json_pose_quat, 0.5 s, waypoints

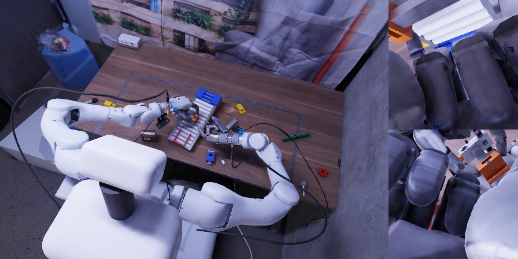R 505 -58 133, 66 74 11, 69 -66 29, 64, tips -58 -127 242, -54 -203 242, -19 -135 144, 4 -133 146, 21 -137 140. L 531 17 95, 12 -28 -95, 97 -17 17, 34, tips -82 145 216, -82 190 217, -35 142 114, -14 142 110, 7 145 107. Camera -170 -242 1221, 48 18 -86, 34 -94 0
{"right": {"position": [0.505, -0.058, 0.133], "rotation": [0.200, -0.561, -0.357, -0.719], "gripper": 0.064, "thumb": [-0.058, -0.127, 0.242], "index": [-0.054, -0.203, 0.242], "middle": [-0.019, -0.135, 0.144], "ring": [0.004, -0.133, 0.146], "little": [0.021, -0.137, 0.140]}, "left": {"position": [0.531, 0.017, 0.095], "rotation": [0.147, 0.762, 0.629, -0.043], "gripper": 0.034, "thumb": [-0.082, 0.145, 0.216], "index": [-0.082, 0.190, 0.217], "middle": [-0.035, 0.142, 0.114], "ring": [-0.014, 0.142, 0.110], "little": [0.007, 0.145, 0.107]}}

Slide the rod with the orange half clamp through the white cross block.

{"right": {"rotation": [0.200, -0.561, -0.358, -0.719], "gripper": 0.066}, "left": {"position": [0.532, 0.020, 0.096], "rotation": [0.142, 0.761, 0.631, -0.043], "gripper": 0.000}}
